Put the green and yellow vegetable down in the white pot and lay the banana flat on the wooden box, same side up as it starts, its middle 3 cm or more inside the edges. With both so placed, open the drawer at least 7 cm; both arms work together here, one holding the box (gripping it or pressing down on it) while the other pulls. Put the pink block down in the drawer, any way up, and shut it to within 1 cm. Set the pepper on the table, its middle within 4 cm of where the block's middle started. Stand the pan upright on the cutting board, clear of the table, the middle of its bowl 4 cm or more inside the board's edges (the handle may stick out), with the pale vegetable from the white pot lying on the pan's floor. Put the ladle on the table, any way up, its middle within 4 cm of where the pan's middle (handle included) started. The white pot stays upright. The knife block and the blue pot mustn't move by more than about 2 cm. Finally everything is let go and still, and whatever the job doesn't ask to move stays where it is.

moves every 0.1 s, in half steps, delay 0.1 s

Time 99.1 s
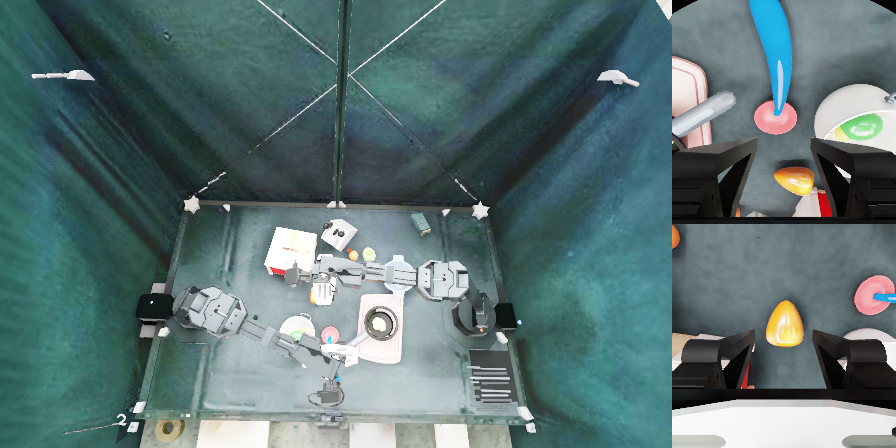C564 R501777320501600500497500400054 L504780276497595530600501507044

L504492498
L502496499
hold
hold
hold
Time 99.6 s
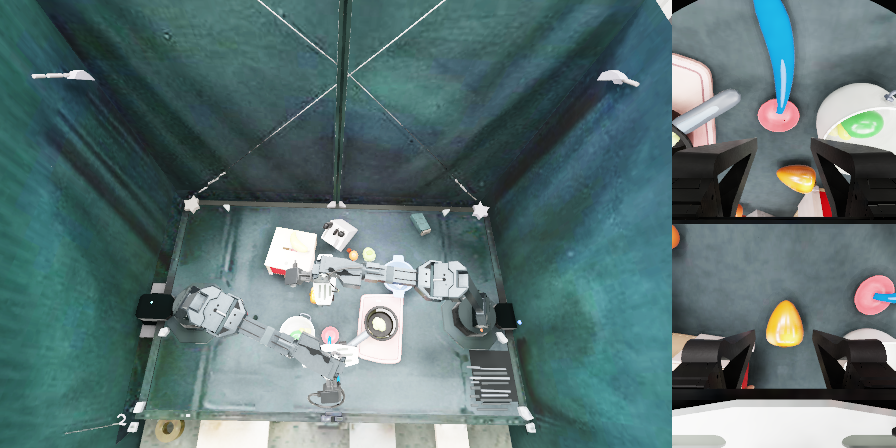C564 R501777320501600500497500400054 L504779276498596529600500507044

hold
hold
hold
hold
hold
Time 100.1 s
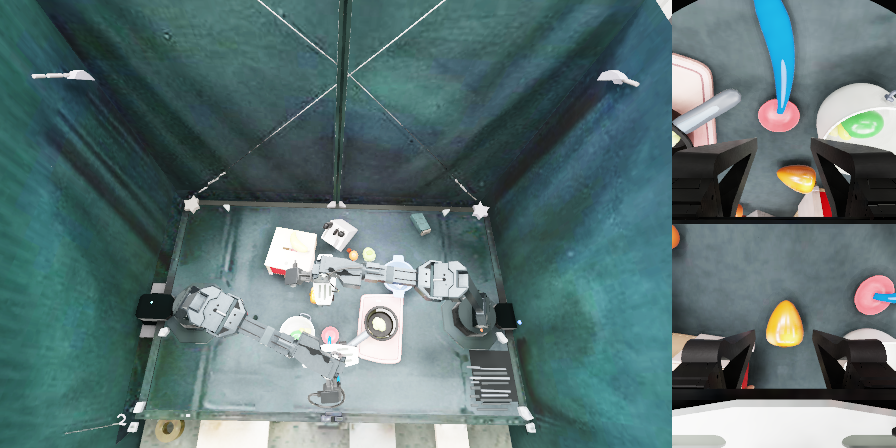C564 R501777320501600500497500400054 L504779276498596529600500507044

hold
hold
hold
hold
hold
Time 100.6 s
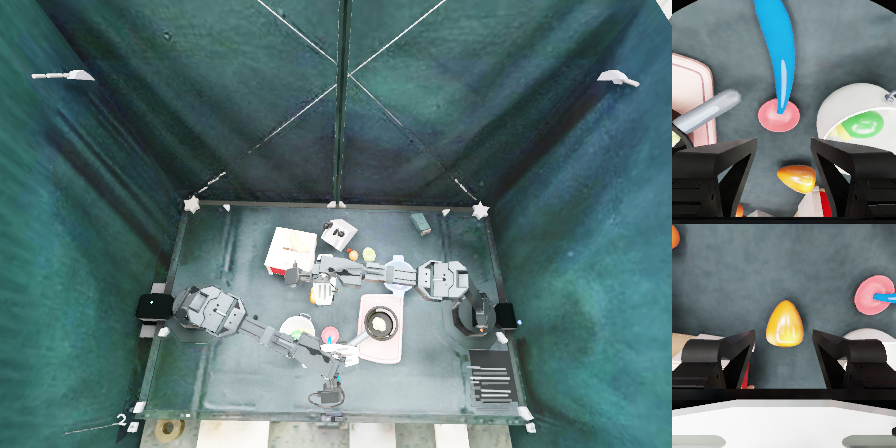C564 R501777320501600500497500400054 L504779276498596529600500507044

done
